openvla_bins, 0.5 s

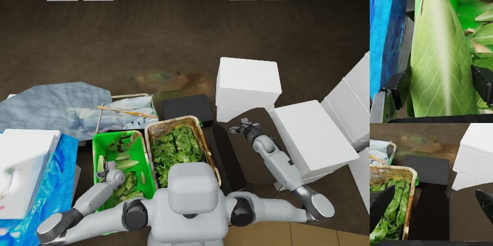R 324 -2 1321, -25 -36 90, 95 -26 16, 100. L -537 329 1362, -55 13 83, 83 -3 56, 66. Camera 1762, 2 -53 -85

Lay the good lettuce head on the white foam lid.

128 128 128 128 128 128 255 39 117 93 117 113 120 156
